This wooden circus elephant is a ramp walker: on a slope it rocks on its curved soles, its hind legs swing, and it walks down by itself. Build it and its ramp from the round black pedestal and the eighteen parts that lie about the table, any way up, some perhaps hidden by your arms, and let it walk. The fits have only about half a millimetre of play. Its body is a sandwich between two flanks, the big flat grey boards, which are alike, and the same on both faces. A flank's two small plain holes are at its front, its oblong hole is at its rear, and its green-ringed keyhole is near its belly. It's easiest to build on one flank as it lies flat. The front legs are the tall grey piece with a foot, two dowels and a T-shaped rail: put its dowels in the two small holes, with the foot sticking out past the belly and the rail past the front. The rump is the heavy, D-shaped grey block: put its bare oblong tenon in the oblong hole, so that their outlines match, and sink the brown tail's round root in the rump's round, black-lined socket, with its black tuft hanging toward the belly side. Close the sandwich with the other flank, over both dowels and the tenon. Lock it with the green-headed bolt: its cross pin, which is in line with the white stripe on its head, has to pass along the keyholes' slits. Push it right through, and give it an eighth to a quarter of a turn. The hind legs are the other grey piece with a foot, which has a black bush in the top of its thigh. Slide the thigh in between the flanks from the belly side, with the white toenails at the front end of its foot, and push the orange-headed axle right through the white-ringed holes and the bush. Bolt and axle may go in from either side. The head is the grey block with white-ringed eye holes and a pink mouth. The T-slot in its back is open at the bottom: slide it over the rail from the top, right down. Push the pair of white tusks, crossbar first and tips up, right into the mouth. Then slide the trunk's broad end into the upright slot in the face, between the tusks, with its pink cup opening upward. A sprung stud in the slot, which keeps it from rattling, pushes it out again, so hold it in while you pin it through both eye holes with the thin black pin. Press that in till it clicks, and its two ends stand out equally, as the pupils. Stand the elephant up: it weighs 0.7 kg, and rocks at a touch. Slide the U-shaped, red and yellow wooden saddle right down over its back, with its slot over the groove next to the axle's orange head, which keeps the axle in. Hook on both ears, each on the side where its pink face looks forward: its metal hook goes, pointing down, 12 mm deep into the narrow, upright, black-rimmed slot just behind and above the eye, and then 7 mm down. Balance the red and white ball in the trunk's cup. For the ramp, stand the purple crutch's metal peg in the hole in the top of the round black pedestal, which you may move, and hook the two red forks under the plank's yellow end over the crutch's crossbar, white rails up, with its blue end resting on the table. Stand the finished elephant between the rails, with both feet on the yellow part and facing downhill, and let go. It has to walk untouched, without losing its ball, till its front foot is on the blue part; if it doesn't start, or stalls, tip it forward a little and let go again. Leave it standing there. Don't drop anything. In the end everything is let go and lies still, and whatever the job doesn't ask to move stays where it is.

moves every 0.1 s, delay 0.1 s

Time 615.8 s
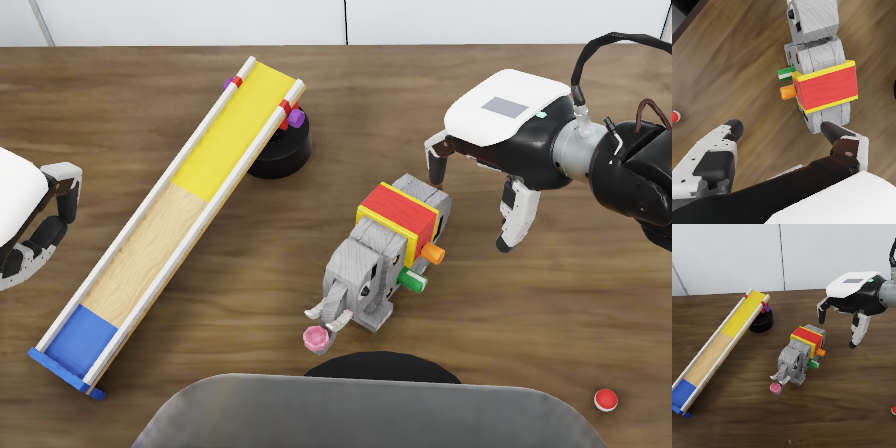C558 R521677363478597491439493579079e598646310 L433651347525587543545450574000e382670272

R525506490497514509500
R530506488498515509500
R524505491498512508500
R526507490498513507500
R531506491500516507500e490539467
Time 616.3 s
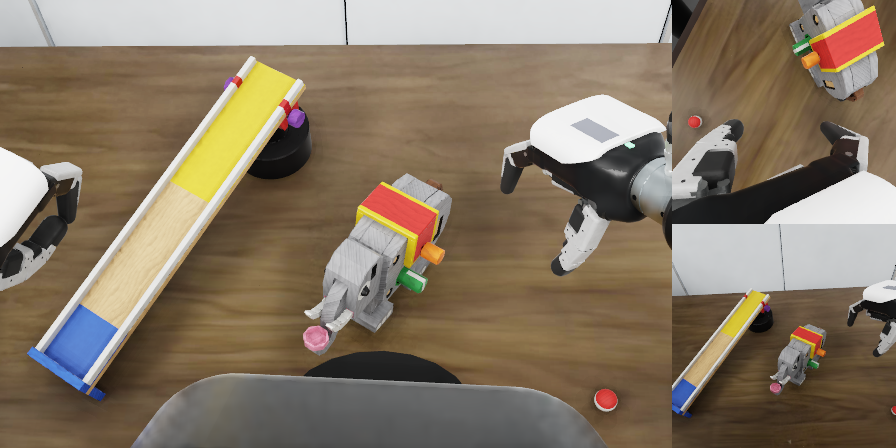C558 R536679359468595496460490591079e598669294 L433651347525587543545450574000e382670272

R525506492499513507500
R525509491498512507500
R531509491499515506500
R527507493500513505500e490524473
R526510491499513506500
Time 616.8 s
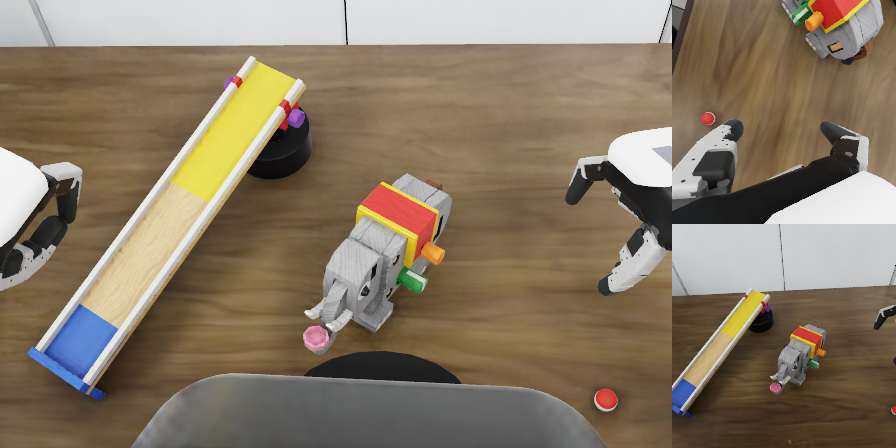C558 R549682355459591504482487598079e595681282 L433651347525587543545450574000e382670272

R531511491499515507500
R528510492499514506500
R530511492499514506500e487518474
R530513491499515506500
R528512492499514505500
